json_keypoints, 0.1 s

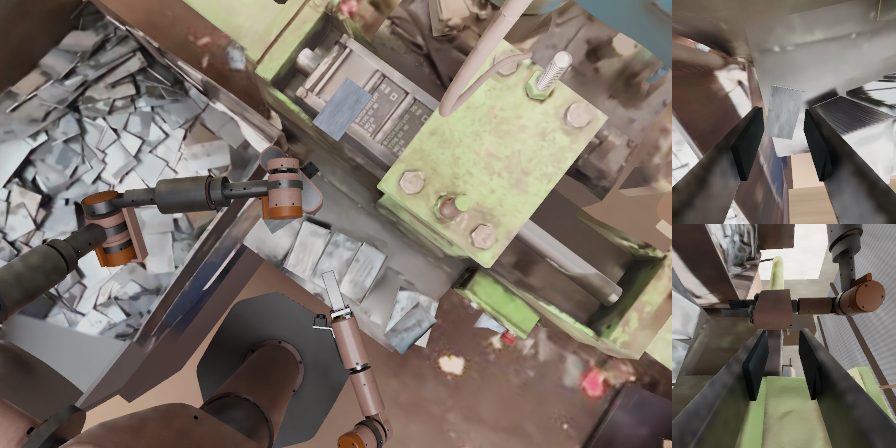R 385 -10 262, 65 76 0, 0 0 100, 26. L 510 146 124, 1 -1 -100, -29 -96 0, 34. Camera 404 -13 1329, 7 4 -100, 51 -86 0
{"right": {"points": [306.9, -100.8, 262.6, 385.4, -10.1, 239.6, 385.5, -10.1, 285.3]}, "left": {"points": [509.0, 146.3, 243.7, 502.1, 119.8, 123.8, 517.5, 171.2, 123.6]}}

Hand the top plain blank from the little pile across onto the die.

{"right": {"points": [306.7, -100.7, 262.7, 385.2, -10.0, 239.2, 385.4, -10.0, 285.8]}, "left": {"points": [507.6, 141.7, 187.9, 501.4, 121.5, 67.9, 513.1, 161.9, 67.9]}}
